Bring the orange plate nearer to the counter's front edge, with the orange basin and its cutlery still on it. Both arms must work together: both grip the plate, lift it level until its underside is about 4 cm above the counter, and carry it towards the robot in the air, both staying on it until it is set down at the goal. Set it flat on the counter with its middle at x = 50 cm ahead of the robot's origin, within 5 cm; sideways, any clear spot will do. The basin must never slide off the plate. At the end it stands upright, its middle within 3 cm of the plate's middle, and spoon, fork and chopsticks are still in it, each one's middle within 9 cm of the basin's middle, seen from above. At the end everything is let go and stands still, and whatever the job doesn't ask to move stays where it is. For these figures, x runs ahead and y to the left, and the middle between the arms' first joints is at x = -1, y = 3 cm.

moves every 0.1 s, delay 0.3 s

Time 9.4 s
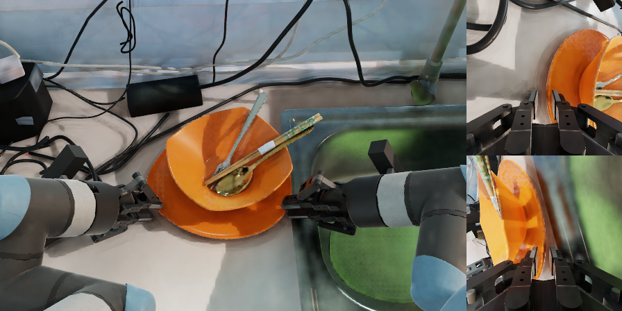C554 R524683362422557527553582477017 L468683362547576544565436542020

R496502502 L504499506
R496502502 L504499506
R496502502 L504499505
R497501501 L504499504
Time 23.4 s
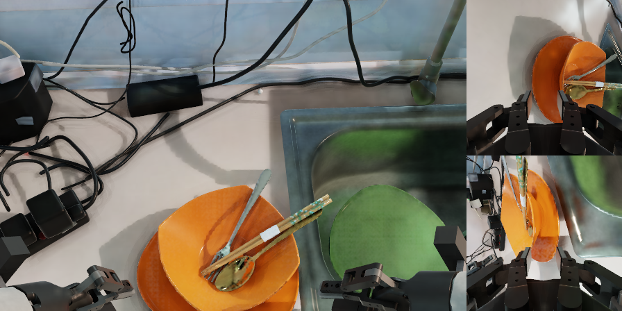C554 R534667319422557527553582477034 L464665317547576545565436541034

hold
hold
hold
hold
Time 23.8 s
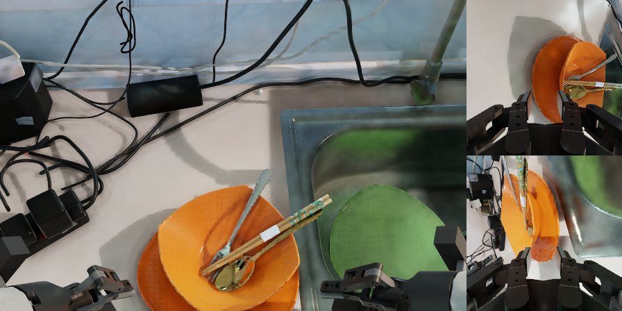C554 R534667319422557527553582478034 L464665317547576545565436541034

hold
hold
hold
hold
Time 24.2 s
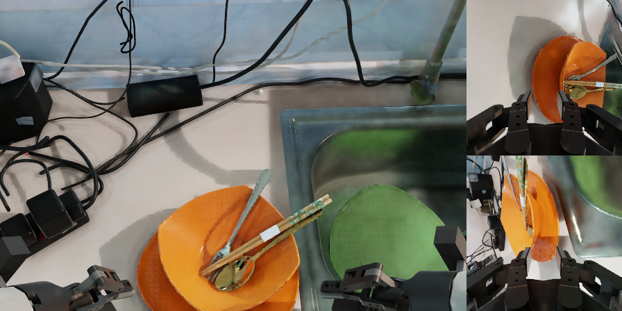C554 R534668319422557527553582478034 L464665317547576545565436541034

done
